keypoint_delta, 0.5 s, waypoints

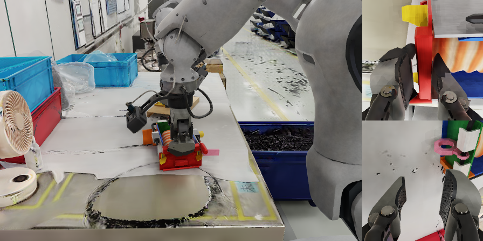R -37 310 896, 3 90 -44, 12 -44 -89, 36. L -3 342 663, 0 100 3, -19 -2 98, 14. Camera 400, 0 38 93, 100 0 0

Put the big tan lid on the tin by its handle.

R519492563483507544466521528 L503495502503501484498500511
